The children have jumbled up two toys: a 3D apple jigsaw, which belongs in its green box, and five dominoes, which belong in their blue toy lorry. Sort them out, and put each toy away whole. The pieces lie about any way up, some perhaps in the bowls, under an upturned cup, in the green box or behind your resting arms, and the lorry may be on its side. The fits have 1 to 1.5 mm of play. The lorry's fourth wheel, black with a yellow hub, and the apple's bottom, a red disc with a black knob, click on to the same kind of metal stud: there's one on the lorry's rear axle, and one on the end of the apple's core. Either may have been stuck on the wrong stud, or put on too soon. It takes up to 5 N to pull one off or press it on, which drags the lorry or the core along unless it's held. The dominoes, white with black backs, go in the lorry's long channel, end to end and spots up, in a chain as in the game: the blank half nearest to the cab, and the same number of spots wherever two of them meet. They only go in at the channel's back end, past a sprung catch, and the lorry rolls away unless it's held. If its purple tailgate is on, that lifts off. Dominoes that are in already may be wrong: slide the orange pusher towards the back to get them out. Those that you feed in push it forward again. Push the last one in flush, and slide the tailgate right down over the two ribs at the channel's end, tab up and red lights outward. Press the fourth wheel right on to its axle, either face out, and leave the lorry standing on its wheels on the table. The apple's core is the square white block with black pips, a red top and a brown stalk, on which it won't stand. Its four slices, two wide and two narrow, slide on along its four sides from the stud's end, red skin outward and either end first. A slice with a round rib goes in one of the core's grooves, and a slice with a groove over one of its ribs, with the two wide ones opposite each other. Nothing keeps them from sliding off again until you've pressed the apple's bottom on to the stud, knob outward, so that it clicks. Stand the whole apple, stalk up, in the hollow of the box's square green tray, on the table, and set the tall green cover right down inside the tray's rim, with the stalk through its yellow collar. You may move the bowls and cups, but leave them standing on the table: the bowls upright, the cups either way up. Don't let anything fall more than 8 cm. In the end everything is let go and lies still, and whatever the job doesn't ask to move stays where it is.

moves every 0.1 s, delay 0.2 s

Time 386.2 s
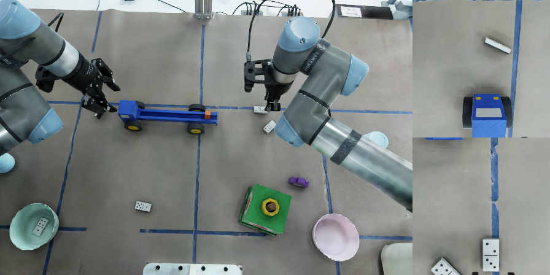C570 R547692349501600500504500600035 L434672340534594498502502600063

L489510505499507498500
L475520511498514496500
L459528517498521494500
L444533521498527491500
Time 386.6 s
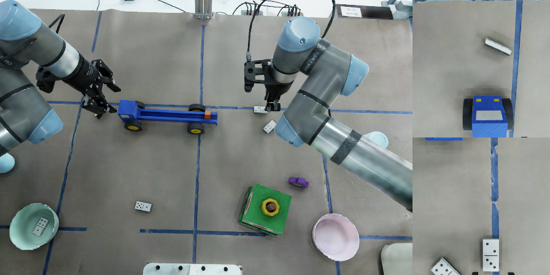C570 R547692349501600500504500600035 L434674340534594497504502600063

L433534520498531488500
L429531517499531487500
L432525513499528487500
L445517508500522489500
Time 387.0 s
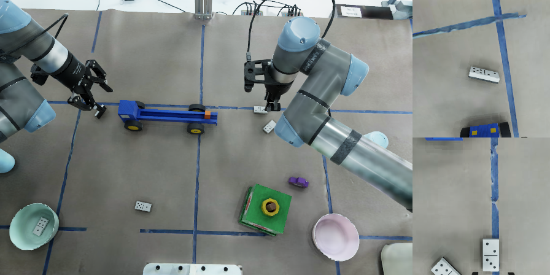C570 R547692349501600500504500600035 L422682345538591487525503597063

L462509505500515492500
L477504503500509495500
L488501502500505497500
L494499502
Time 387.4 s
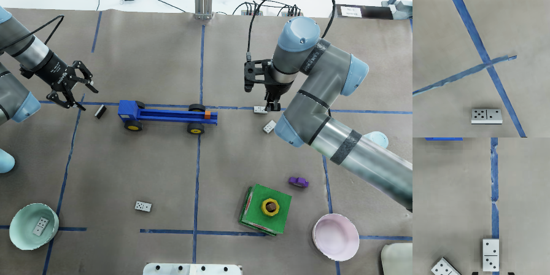C570 R547692349501600500504500600035 L409687347543587478543501590063

L497498502
L498498502
L499498502
L500498501
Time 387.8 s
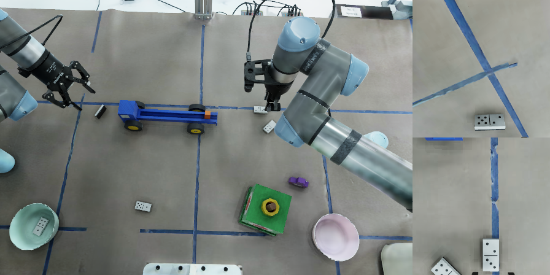C570 R547692349501600500504500600035 L406688347544587476546501589063

hold
hold
hold
hold
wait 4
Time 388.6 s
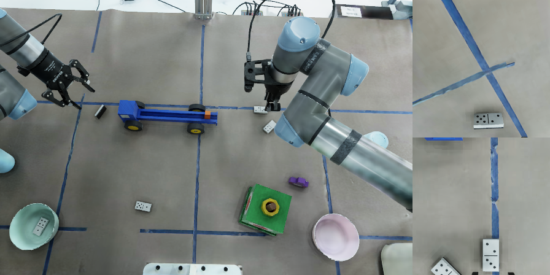C570 R547692349501600500504500600035 L406687348544587477546500589063

L501507498500499500495
L503512497500499500495
L505517496500499500495
L506519496
L507519497500499500500
L507518497
